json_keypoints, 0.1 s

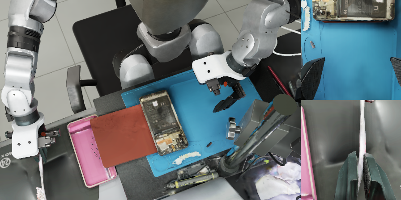R 138 -427 19, 52 -15 -84, -30 -96 -1, 6. L 199 -41 87, -8 -41 -91, -98 17 1, 82. Camera 466 -331 766, -41 22 -89, 48 88 0
{"right": {"points": [75.6, -408.9, 119.9, 141.7, -414.8, 19.1, 134.0, -439.7, 18.9]}, "left": {"points": [209.5, 8.4, 196.4, 149.4, -31.7, 88.0, 249.5, -49.5, 86.8]}}

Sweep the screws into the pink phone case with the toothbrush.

{"right": {"points": [75.7, -410.0, 113.8, 141.0, -419.0, 13.0, 135.1, -438.1, 12.9]}, "left": {"points": [209.5, 8.5, 196.3, 149.2, -31.5, 87.8, 249.8, -49.5, 86.7]}}
